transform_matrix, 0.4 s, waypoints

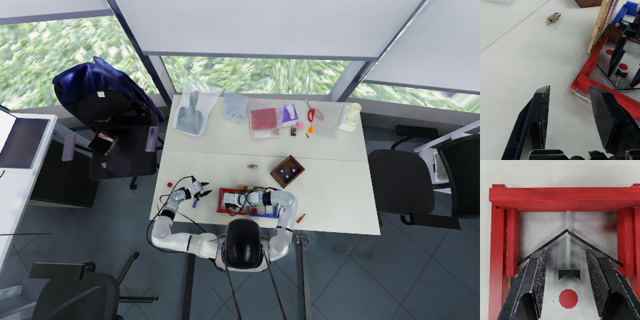R 209 73 20, 2 56 -83, 100 -5 0, 35. L 265 184 93, 41 -79 -46, -88 -47 2, 37. Camera 70 26 1122, 32 0 -95, 5 -100 1
right matrix: 0.040 0.999 0.022 0.209 0.825 -0.045 0.563 0.073 0.563 -0.005 -0.826 0.020; gripper: 0.035
left matrix: 0.236 -0.881 0.411 0.265 -0.399 -0.473 -0.785 0.184 0.886 0.022 -0.464 0.093; gripper: 0.037

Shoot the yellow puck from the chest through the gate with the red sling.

right matrix: 0.023 1.000 0.021 0.199 0.849 -0.031 0.527 0.041 0.527 0.006 -0.850 0.052; gripper: 0.036
left matrix: 0.236 -0.881 0.411 0.265 -0.400 -0.473 -0.785 0.183 0.886 0.021 -0.463 0.093; gripper: 0.036
